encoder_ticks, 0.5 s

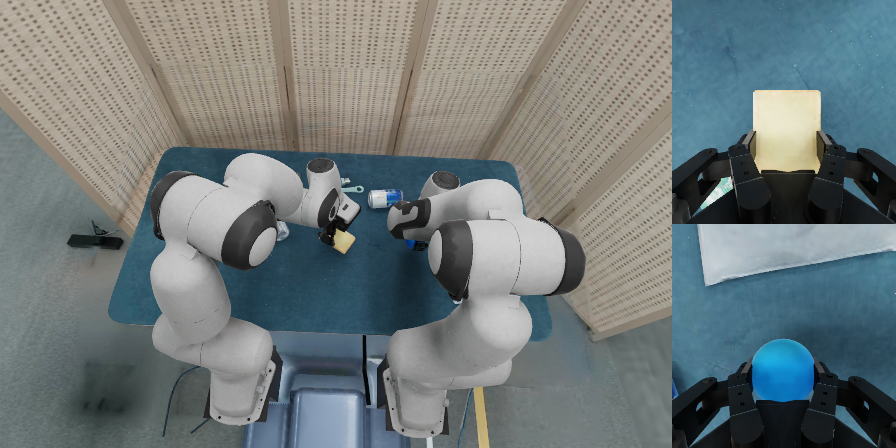R joints 0 1 0 -154 2 155 41, 413 -255 88, 0 2 -100, -100 -2 0, 51. L joints -10 11 -18 -141 -15 150 61, 410 3 84, -10 -16 -98, -86 51 0, 55. Camera -158 -3 1159, 49 1 -87, 6 -100 2
2044,2064,2043,296,2076,3814,2514,51,1929,2177,1845,444,1879,3758,2745,55

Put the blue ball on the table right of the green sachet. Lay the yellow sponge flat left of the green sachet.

2077,1979,2084,199,2058,3829,2612,11,1974,2051,1839,309,1811,3729,2972,15
